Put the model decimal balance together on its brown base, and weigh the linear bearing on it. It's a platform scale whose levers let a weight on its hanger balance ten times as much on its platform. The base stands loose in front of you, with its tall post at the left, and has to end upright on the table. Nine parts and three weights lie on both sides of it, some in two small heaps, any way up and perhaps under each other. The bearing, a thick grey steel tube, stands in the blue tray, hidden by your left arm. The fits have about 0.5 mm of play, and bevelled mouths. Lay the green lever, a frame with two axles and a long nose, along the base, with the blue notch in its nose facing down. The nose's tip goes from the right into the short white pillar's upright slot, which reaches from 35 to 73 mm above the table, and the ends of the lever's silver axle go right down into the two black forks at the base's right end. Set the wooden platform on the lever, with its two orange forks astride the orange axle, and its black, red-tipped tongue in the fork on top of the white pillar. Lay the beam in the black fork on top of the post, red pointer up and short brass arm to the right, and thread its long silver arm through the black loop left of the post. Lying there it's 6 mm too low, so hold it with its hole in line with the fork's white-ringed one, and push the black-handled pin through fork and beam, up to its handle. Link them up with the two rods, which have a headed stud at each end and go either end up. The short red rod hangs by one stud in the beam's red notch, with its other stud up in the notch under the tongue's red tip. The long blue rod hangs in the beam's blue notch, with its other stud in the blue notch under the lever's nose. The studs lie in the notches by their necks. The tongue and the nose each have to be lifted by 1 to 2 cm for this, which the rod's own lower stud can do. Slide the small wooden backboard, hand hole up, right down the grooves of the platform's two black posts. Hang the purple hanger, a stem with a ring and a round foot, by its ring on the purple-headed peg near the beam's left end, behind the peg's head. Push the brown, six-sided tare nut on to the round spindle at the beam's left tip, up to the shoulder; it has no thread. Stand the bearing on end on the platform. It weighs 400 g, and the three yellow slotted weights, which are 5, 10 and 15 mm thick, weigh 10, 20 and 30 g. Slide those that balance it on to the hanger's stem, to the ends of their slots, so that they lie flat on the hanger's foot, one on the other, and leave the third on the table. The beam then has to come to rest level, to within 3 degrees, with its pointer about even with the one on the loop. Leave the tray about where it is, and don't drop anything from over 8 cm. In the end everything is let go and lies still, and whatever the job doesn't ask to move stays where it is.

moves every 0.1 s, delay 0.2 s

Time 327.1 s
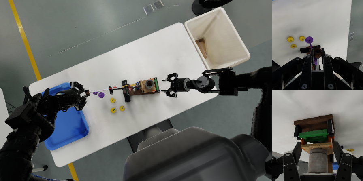C584 R541712281440579508509497600062e616609271 L438673266523593529516526405022e439564214

L502500498499498507490
L503500498498502506490e515493507
L503501497498506505490e514496508
L502502498499506500490
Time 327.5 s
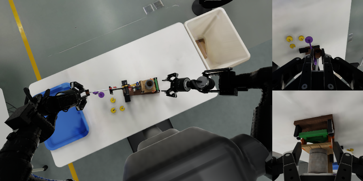C584 R541712281440579508509497600062e616609271 L438673266520594529517526405022e440564215

L502503500500506496490
L502502501501502494490
L501501501501498493490
L501500500501495497490
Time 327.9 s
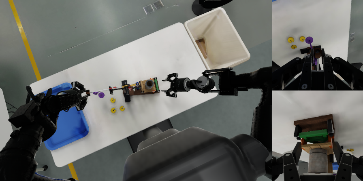C584 R541712281440579508509497600062e616609271 L439673266522593528513526404022e441564215

L502499499500493500490
L502500498500495504490
L502500497499497507490
L502501498498502506490
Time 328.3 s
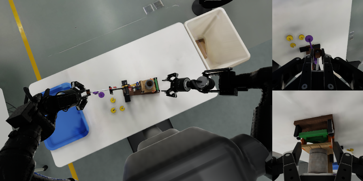C584 R541712281440579508509497600062e616609271 L439673266523593530517526405022e440564215

L502502498498505505490
L502502500499506500490
L501502501500506497490
L502501501500502497490
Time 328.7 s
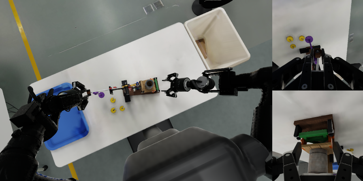C584 R541712281440579508509497600062e616609271 L439673266520594528514526404022e442563216

L502501500500499498490
L502501499
hold
hold
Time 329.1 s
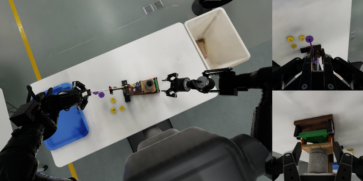C584 R541712281440579508509497600062e616609271 L440674266522593528514526404022e441564216

hold
hold
hold
hold
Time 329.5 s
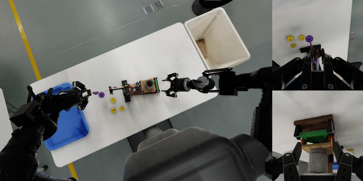C584 R541712281440579508509497600062e616609271 L440674266522593528515525404022e441564216

L499499500
L497499500
L498499500501500498490
L498498500501500495490
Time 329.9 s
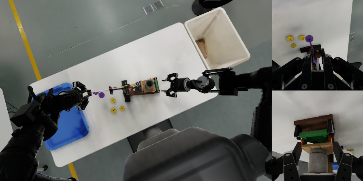C584 R541712281440579508509497600062e616609271 L440674266522593528515525405022e441564216

L499499500501498497490
L500500498501495500490
L500501499500497504490
L500502499499498507490
L500502500498503506490
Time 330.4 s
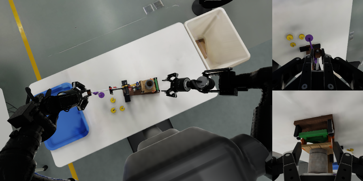C584 R541712281440579508509497600062e616609271 L440673266523593530518526405022e441564215

L500502501498506505490
L501501502499507500490
L501500502500507496490
L502499502501503494490
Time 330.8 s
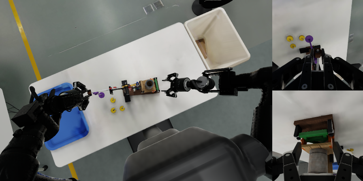C584 R541712281440579508509497600062e616609271 L440674266519594528515526405022e442563216

L502499499501499493490e493504498
L502500498501495496490
L502501498501493500490
L502502499500495503490
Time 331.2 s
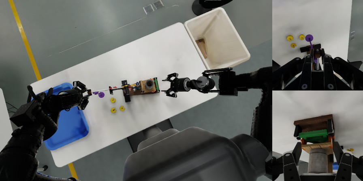C584 R541712281440579508509497600062e616609271 L441674266523593529516526405022e442564216

L501502500499498507490
L502502501499501504490
L502501501499503501490
L502500501500503499490
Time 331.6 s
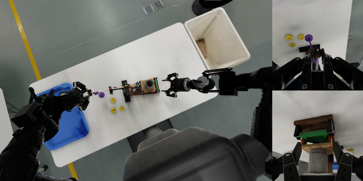C584 R541712281440579508509497600062e616609271 L441674266520593529518526405022e443563216

L502500501500503498490
L502500500500503498490
L502501500
L502501500
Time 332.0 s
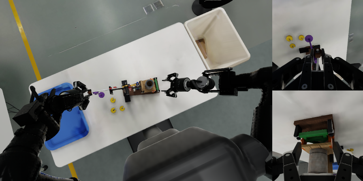C584 R541712281440579508509497600062e616609271 L441674266520594529516526405022e443563217

L502501500
L502501500
hold
hold
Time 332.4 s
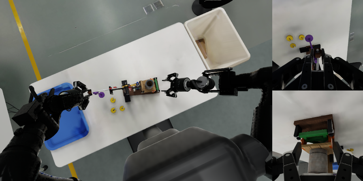C584 R541712281440579508509497600062e616609271 L441674266521593529515526405022e443563217

hold
hold
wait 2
L501499500500499500528
L501499500500499500528
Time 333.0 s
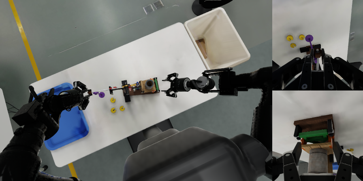C584 R541712281440579508509497600062e616609271 L441674266522593529515526405022e443564217

L500500499500499501523
L496500498499499502506
L495500499
L496499500
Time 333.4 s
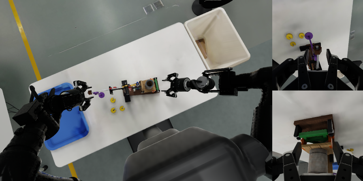C584 R541712281440579508509497600062e616609271 L442674266523593528515525404049e443564217

L497499500
L498492498
L498485497
L497472493
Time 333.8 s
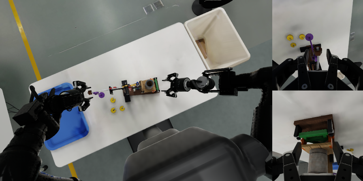C584 R541712281440579508509497600062e616609271 L441674266521594528515525404049e443563216

L496460489
L497465490
L499473492
L500483495
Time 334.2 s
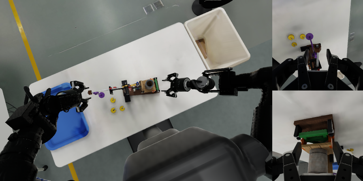C584 R541712281440579508509497600062e616609271 L440666264521594528515525404049e444559213

L501490497
L502494498
L502497499
L502498499
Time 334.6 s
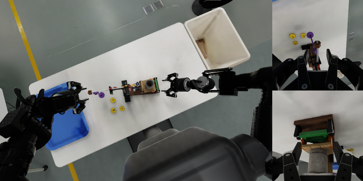C584 R541712281440579508509497600062e616609271 L440663263521594528515525404049e444557210

hold
hold
hold
hold
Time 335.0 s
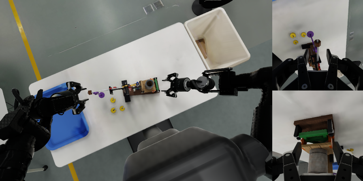C584 R541712281440579508509497600062e616609271 L440663263521594528515525404049e444556210

L500502501
L500502501
L500502501
hold
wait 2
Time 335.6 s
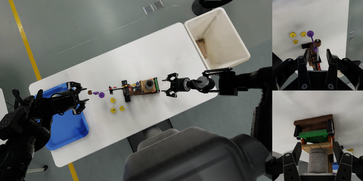C584 R541712281440579508509497600062e616609271 L440663263522593528515525404049e444556210

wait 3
L506503487500496498500
L514506474499493496500
L521509462499490495500
L525514456499487493500
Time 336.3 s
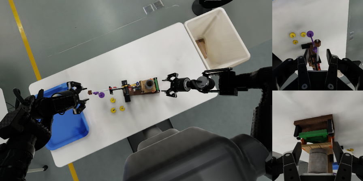C584 R541712281440579508509497600062e616609271 L442664261522593528517525405049e444556209

L528519453498485492500
L529523452498484492500
L529530454498483491500
L529535456498482490500
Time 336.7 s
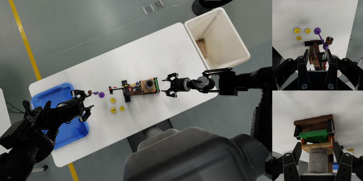C584 R541712281440579508509497600062e616609271 L447668252524592530529523407049e442555206

L528539458497482490500
L527546462497481489500
L525550466497480489500
L524553470497480489500
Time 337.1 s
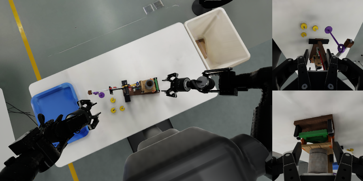C584 R541712281440579508509497600062e616609271 L453675244526591532541519411049e439559207

L521556477497480489500
L519558482497481490500
L517560486497481490500
L514562493497482490500e479569518
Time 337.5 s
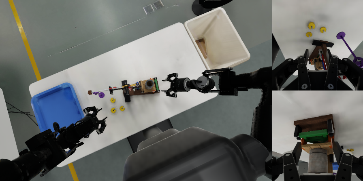C584 R541712281440579508509497600062e616609271 L458689238529589534556513418049e433571212

L512563498497482491500e482571515
L510561501498484491500
L507550502498487493500
L505544504499489494500
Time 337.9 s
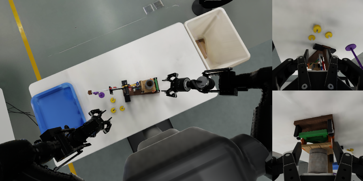C584 R541712281440579508509497600062e616609271 L461703237530588536567507426049e429584216

L504538506499491495500
L503534507499492495500
L502529507499493496500
L502525506499494496500
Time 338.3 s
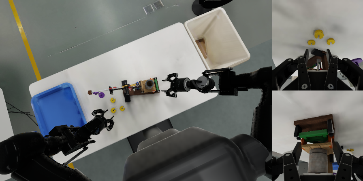C584 R541712281440579508509497600062e616609271 L461712239531587538573504431049e428594218

L502521506500495497500
L502517505500496497500
L501514504500497498500
L501512504500497498500
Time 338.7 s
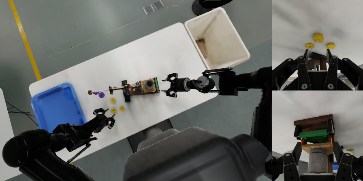C584 R541712281440579508509497600062e616609271 L462716240531587539575502434049e428599218

L501511503500498498500
L501510503
L501508503
L501505502
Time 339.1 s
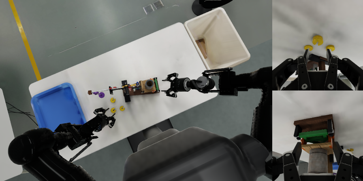C584 R541712281440579508509497600062e616609271 L461719241531587539576502436049e428602218

L502503501e497505496
L502501501e497503496
hold
hold
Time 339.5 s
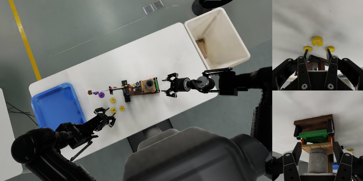C584 R541712281440579508509497600062e616609271 L462720241532586539577501436049e428604218

hold
hold
hold
hold
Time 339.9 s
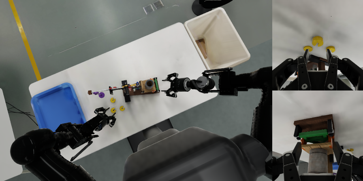C584 R541712281440579508509497600062e616609271 L462720241532586539577501436049e427604217

L501508501
L502514502
L502519503
L503517503
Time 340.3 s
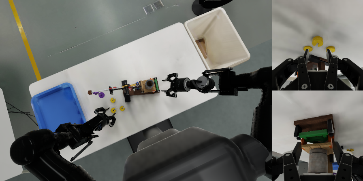C584 R541712281440579508509497600062e616609271 L462722241532586539577501436049e427606217

L504516504
L504515503
L504514503
L504513503
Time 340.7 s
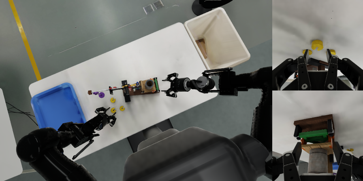C584 R541712281440579508509497600062e616609271 L462725242532586539577501436049e428609218

L503512503
L503511503
L503509503
L503508502
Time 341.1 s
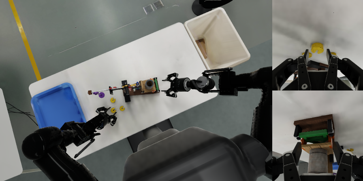C584 R541712281440579508509497600062e616609271 L462728242532586539577501436049e429611218

L503507502
L503505502
L503504502
L503502502
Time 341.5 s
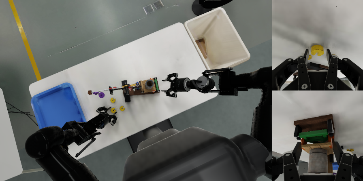C584 R541712281440579508509497600062e616609271 L462730242532586539577501436049e429613218

L502502501
L502501501
L502501501
L502500501
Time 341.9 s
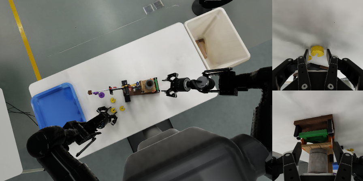C584 R541712281440579508509497600062e616609271 L463730243532586539577501436049e430614218

hold
hold
hold
hold
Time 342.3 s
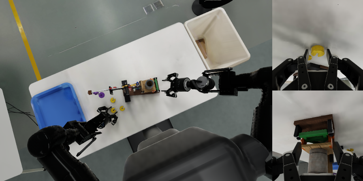C584 R541712281440579508509497600062e616609271 L463730243532586539577501436049e430614218

hold
L499500500500499500460
L499500500500499500460
L499500500500499500464
L499500500500499500468
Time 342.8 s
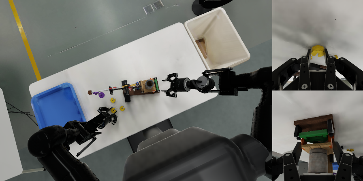C584 R541712281440579508509497600062e616609271 L463730243532586539577501436034e430614218

L499500500500500500468
L499500500500500500468
L500494500
L500488500
L501478500
L500469501
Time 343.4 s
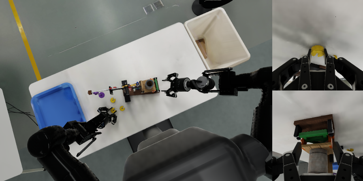C584 R541712281440579508509497600062e616609271 L463730243532586540577500437034e430613218

L500462500
L500457500
L500465500
L500474500
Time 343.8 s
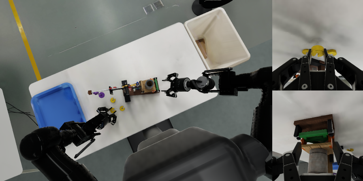C584 R541712281440579508509497600062e616609271 L463722243532586540577500437034e428607218

L500484500
L500490500
L499495500
hold
